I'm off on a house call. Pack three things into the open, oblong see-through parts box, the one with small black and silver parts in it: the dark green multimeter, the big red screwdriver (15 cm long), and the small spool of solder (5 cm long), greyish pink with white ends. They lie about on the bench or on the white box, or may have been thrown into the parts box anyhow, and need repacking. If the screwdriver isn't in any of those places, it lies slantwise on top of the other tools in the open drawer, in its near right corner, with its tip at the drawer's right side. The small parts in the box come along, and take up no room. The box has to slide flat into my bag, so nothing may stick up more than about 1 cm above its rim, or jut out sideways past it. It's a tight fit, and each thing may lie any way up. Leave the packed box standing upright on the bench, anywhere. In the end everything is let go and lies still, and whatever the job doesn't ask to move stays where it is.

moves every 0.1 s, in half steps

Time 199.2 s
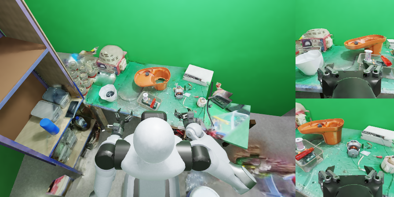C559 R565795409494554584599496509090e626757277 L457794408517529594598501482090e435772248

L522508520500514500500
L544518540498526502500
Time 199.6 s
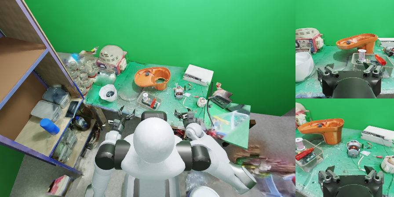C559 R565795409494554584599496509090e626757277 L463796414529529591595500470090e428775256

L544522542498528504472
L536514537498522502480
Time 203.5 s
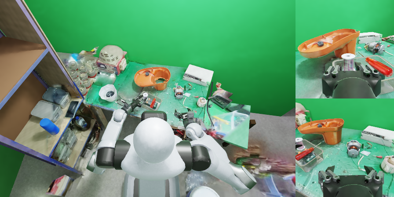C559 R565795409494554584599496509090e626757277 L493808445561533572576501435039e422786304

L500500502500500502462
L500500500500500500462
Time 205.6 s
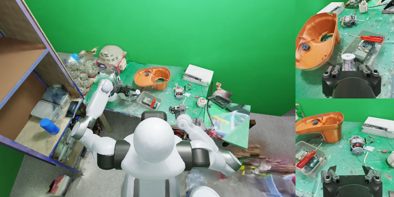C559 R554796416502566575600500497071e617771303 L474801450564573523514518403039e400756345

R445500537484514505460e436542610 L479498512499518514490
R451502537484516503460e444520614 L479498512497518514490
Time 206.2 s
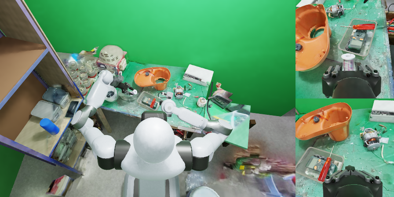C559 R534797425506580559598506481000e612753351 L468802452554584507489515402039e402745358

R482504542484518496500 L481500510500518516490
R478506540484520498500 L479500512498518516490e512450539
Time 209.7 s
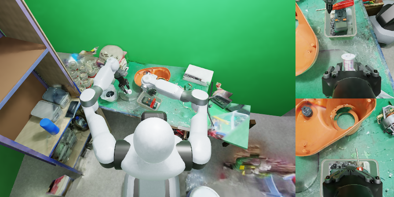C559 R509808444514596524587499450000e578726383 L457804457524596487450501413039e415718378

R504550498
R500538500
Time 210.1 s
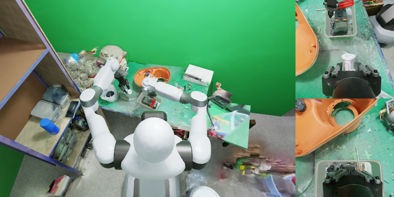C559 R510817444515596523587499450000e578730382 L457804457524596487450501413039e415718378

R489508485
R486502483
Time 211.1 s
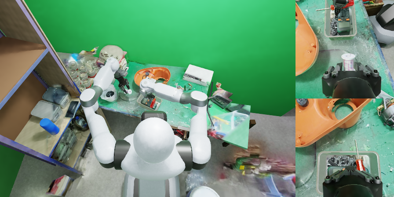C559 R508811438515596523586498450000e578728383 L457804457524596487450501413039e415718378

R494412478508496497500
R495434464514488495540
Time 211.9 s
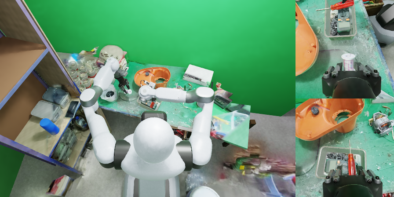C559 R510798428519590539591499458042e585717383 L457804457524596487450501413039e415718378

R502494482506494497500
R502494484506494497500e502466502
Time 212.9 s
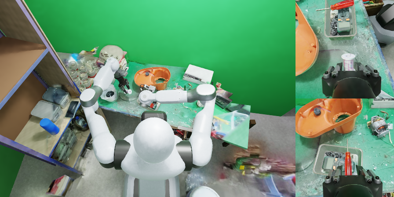C559 R511797425519588544593499462042e585709384 L457804457524596487450501413039e415718378

R496500498
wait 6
R503520508
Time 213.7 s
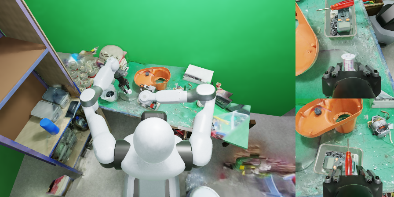C559 R510797425519587545593499463042e585709384 L457804457524596487450501413039e415718378

R505538516
R509534513
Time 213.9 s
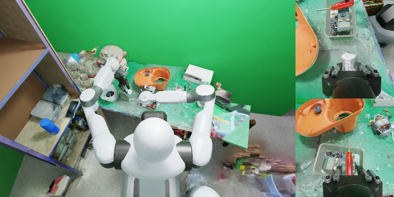C559 R511801426519588545593499463042e585711384 L457804457524596487450501413039e415718378

R507526513
R505526514
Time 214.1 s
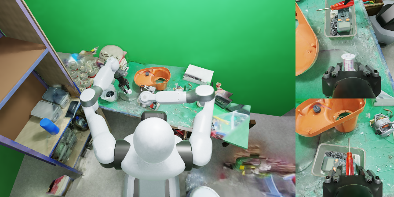C559 R511803427519588545593499463042e585712384 L457804457524596487450501413039e415718378

R507528511
R507522509
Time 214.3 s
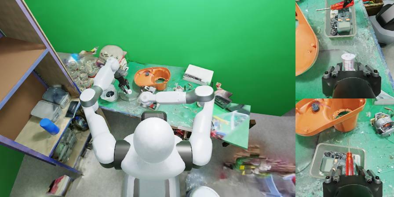C559 R511806428519588545593499463042e585713384 L457804457524596487450501413039e415718378

R505514508
R505512508
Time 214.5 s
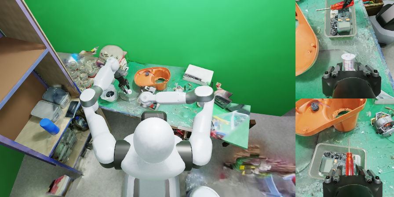C559 R512807429519588545593499463042e584714384 L457804457524596487450501413039e415718378

R505514508
R507516507
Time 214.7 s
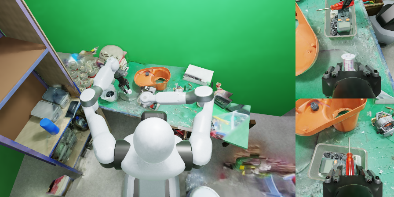C559 R512808429519588545593499463042e584715384 L457804457524596487450501413039e415718378

R507516507
R505512508
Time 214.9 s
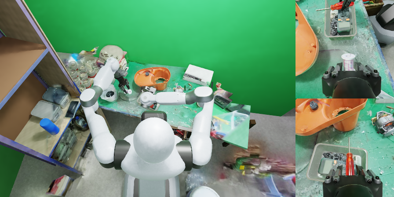C559 R512810430519588545593499463042e584715384 L457804457524596487450501413039e415718378

R505508506500500500460
R502504504500500500460
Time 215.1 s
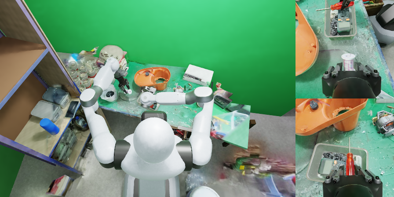C559 R512810430518588545593499463027e584716384 L457804457524596487450501413039e415718378

R504502502500500500470
R506502501500500500478
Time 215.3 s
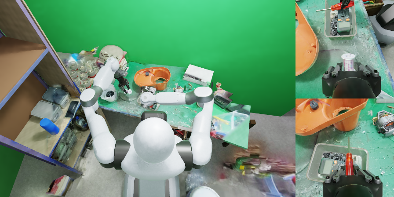C559 R512810430518588545593500463023e584716384 L457804457524596487450501413039e415718378

R506502501500500500478
R504502502500502498478e496492502
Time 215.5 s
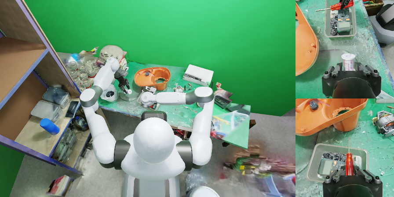C559 R512810430518588545593500463023e585715384 L457804457524596487450501413039e415718378

Re496492502
hold
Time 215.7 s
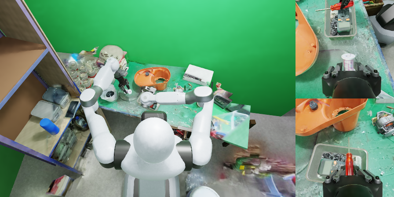C559 R512810430519587545593499463023e584715384 L457804457524596487450501413039e415718378

hold
hold
R502478502500490498490
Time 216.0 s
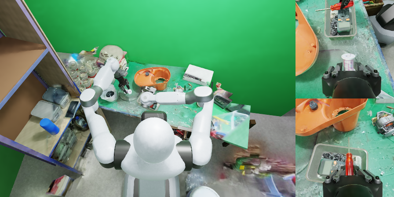C559 R512810430519587545593499463023e584715384 L457804457524596487450501413039e415718378

R502456504498480498490
R499456508498470498490
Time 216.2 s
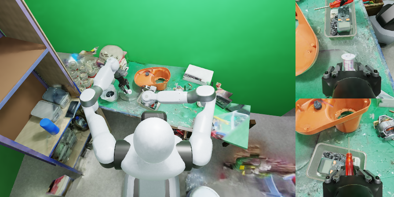C559 R513806431516588545596497472023e587711383 L457804457524596487450501413039e415718378

R495472511500464496490
R499484508499462494490
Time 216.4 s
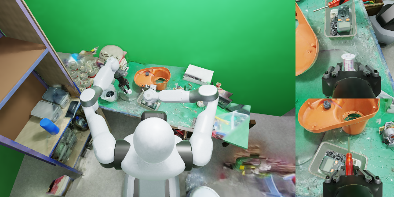C559 R513804432511588546599495486023e590709382 L457804457524596487450501413039e415718378

R501488506497462494490
R501488508497462494490e529492489
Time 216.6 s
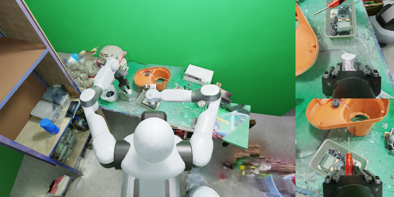C559 R513804433507589546600492500023e592707381 L457804457524596487450501413039e415718378

R501488508497462494490e527496487
R497490506496462496490
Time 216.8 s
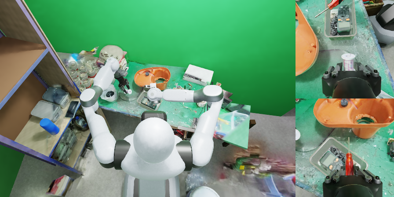C559 R513803433503589545599491511023e594707380 L457804457524596487450501413039e415718378

R497488508498462496490
R501488512499462494490
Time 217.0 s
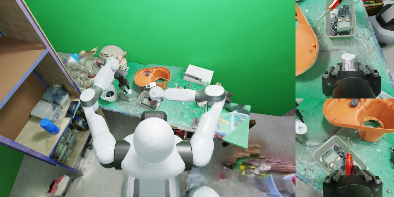C559 R512803434497590544595489529023e597705379 L457804457524596487450501413039e415718378

R503490512497464494490
R503490512497464494490
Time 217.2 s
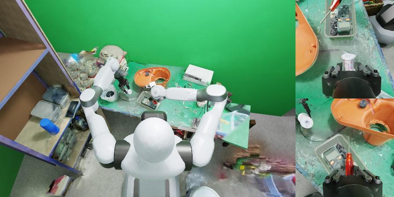C559 R512802434493591542591488540023e598704379 L457804457524596487450501413039e415718378

R503490514497464494490
R503492512497464494490e498450496
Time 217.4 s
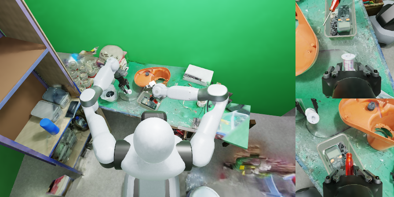C559 R512802435488592539582487555023e599700378 L457804457524596487450501413039e415718378

R503490514500464496490e482418500
R507488515499462494490
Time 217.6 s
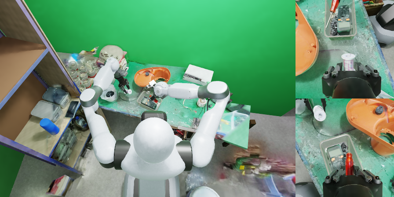C559 R512802436485592537576487563023e597695378 L457804457524596487450501413039e415718378

R509490513499462492490
R507492515499464492490e458426500
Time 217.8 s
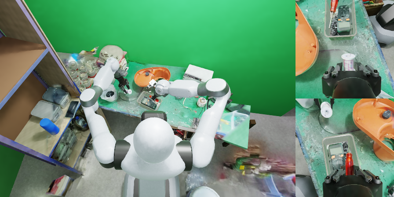C559 R512802437481593532563487576023e594686378 L457804457524596487450501413039e415718378

R505492514497462492490e458438500
R508488517499462492490
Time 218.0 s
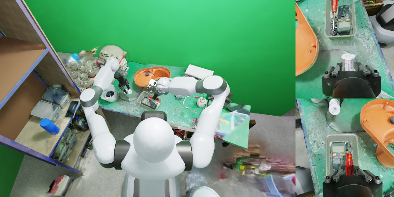C559 R512801438479594528551486585023e590681378 L457804457524596487450501413039e415718378

R506490518499464494490
R499492510500480496490e472472501
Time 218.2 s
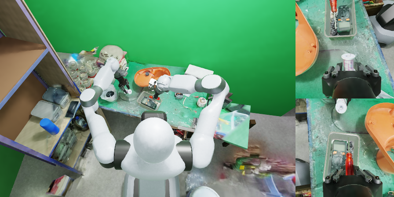C559 R512801439478594525541486590023e588679378 L457804457524596487450501413039e415718378

R499492508e480478500
R498494504
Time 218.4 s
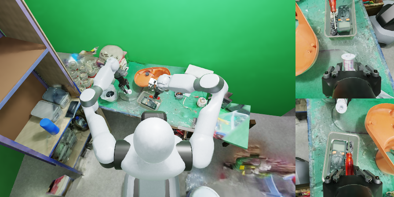C559 R513801439478595524540486591023e586677378 L457804457524596487450501413039e415718378

R498496504
R496494502
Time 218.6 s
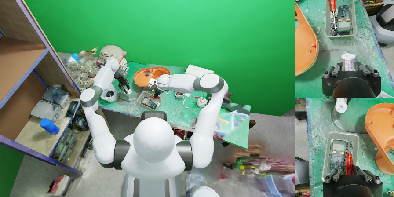C559 R513801439478595524540486591023e586677378 L457804457524596487450501413039e415718378

R496494502
R496496502
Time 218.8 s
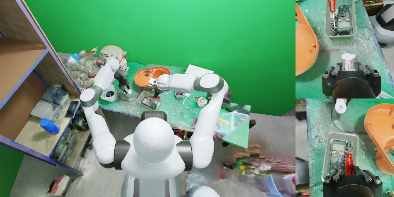C559 R513800440478594525540485591023e586677378 L457804457524596487450501413039e415718378

R496498500
hold
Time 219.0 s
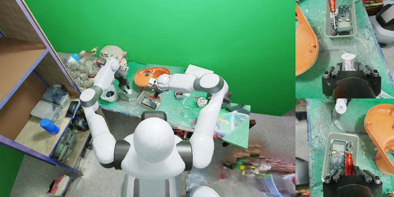C559 R512800440478594525540485591023e586677378 L457804457524596487450501413039e415718378

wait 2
R502524502
R507548505
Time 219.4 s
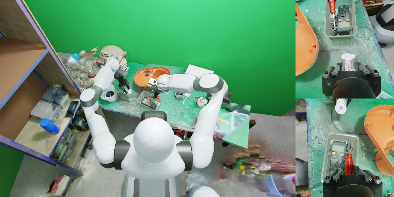C559 R512802440478594525540485591023e586678379 L457804457524596487450501413039e415718378

R510542501
R508536501e469494507
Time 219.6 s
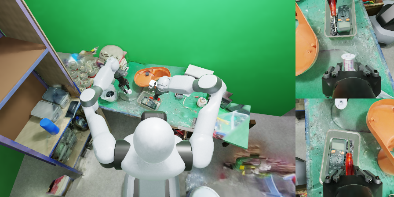C559 R513806440478594525540486591023e585680380 L457804457524596487450501413039e415718378

R503536506e463492510
R513530505
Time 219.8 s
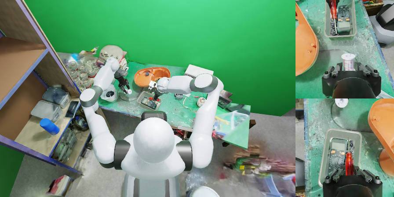C559 R512810440478594525539486591023e581679381 L457804457524596487450501413039e415718378

R510526503
R504524500
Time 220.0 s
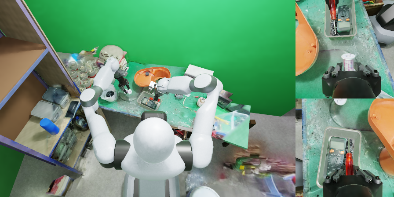C559 R513812441478594525540485591023e580680381 L457804457524596487450501413039e415718378

R504520500e484500503
R502516502e484498503
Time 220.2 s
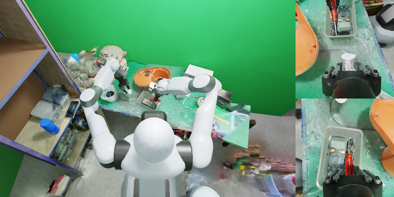C559 R513814440478594525540486591023e579680382 L457804457524596487450501413039e415718378

R504514502
R504516502
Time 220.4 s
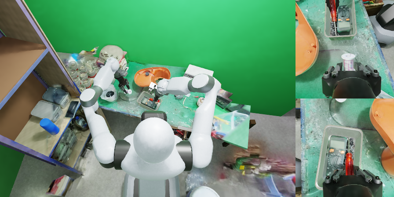C559 R513815441478594525540485591023e578681382 L457804457524596487450501413039e415718378

R504514500
R504512500
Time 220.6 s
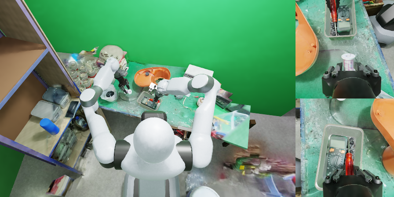C559 R513816441478594525540486591023e578681382 L457804457524596487450501413039e415718378

R504510502
R502508498500500500514
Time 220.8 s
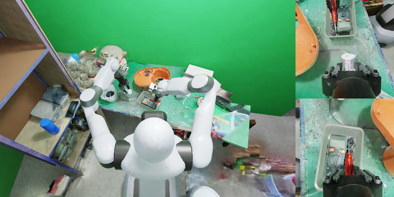C559 R513816441478594525540485591023e578682382 L457804457524596487450501413039e415718378

R499506494500500500509
R501504494500500500507
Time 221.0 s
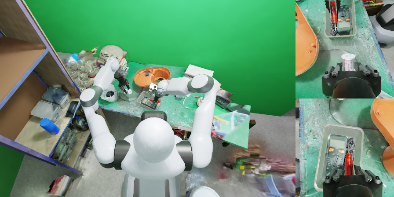C559 R513816441478594525540485591031e578682382 L457804457524596487450501413039e415718378

R501504494
R502504496
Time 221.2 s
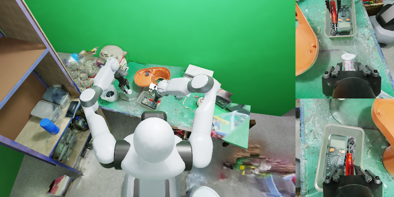C559 R513817440478594525540485591031e578682382 L457804457524596487450501413039e415718378

R502504496
R502504496
R502502496
hold
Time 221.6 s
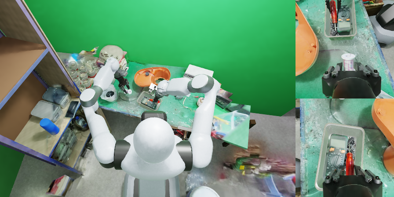C559 R513817440478594525540485591031e578682382 L457804457524596487450501413039e415718378

hold
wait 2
R496476502
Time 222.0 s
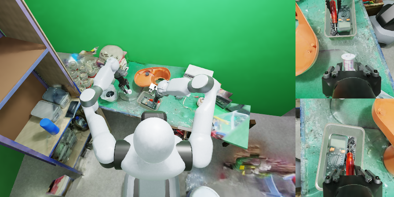C559 R513816440478594525540486591031e578681382 L457804457524596487450501413039e415718378

R492448505
R470456521502500500470
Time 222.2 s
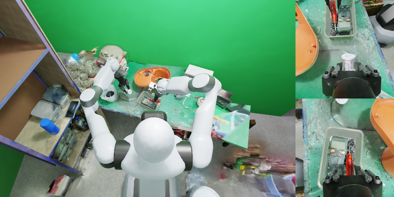C559 R512813440478594524540486591031e578679381 L457804457524596487450501413039e415718378

R453482533502500500470
R445506533500500500480
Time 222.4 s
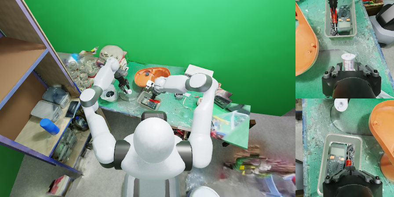C559 R508811442478594525540486591002e575679382 L457804457524596487450501413039e415718378

R455512532
R466512525
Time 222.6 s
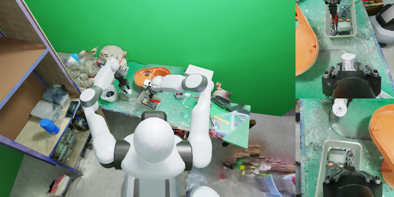C559 R503812445478594525540486591000e570682384 L457804457524596487450501413039e415718378

R479518516
R489522511
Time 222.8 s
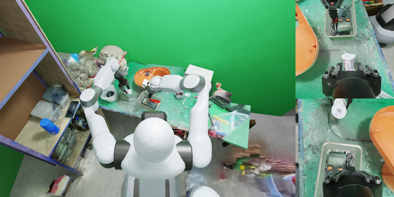C559 R500814447478594524540486591000e568684385 L457804457524596487450501413039e415718378

R495522507
R497514508
